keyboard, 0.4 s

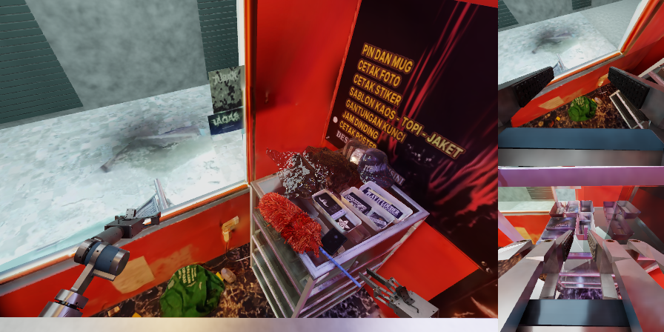R 425 893 338, -41 46 79, 89 1 46, 27. L -402 784 530, -2 66 75, 100 2 0, 92. Base. Camera 1038, 0 70 71, 100 1 0

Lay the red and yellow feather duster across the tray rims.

R> a3 r82 s2 k12 q1 l10 z14
